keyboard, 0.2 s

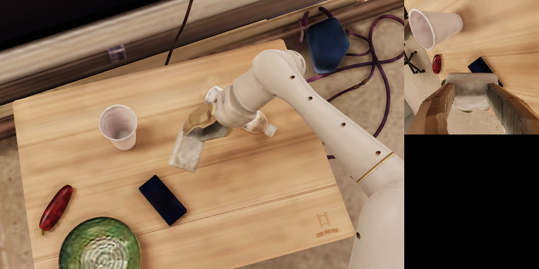R -17 1135 450, -59 79 -14, 81 58 -10, 61. Camera 1325, 0 93 37, 100 0 0

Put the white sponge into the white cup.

> a28 r27 w9 i13 q10 j6 x16
